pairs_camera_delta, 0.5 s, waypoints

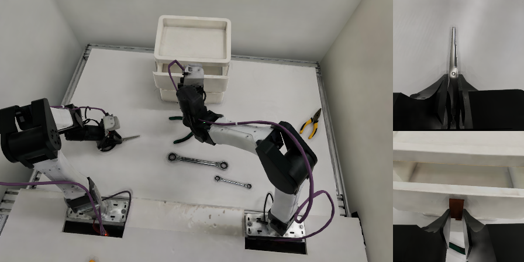R -20 -159 857, -4 -79 61, 100 -1 4, 18. L -308 32 965, 75 7 65, 30 85 -44, 15. Camera 896, 2 -46 -89

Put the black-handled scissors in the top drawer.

R: position x=-2 y=+76 z=-41 rotation rx=+0.1 ry=+0.4 rz=+1.0 grip=-18 | L: position x=-3 y=-27 z=-69 rotation rx=+10.1 ry=+0.3 rz=+1.3 grip=-15
